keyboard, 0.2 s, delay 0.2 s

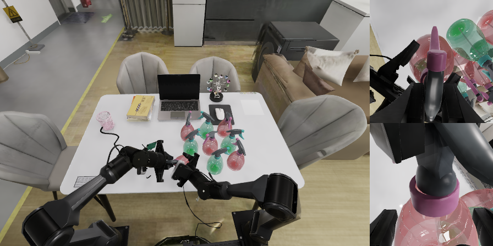R -18 727 388, -49 43 76, 49 -59 65, 69. L -63 658 355, 49 80 35, -4 -38 92, 14. Camera 864, 0 75 66, 100 0 0

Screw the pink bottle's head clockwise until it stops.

R> x21 L> i3 e5 j3 x14
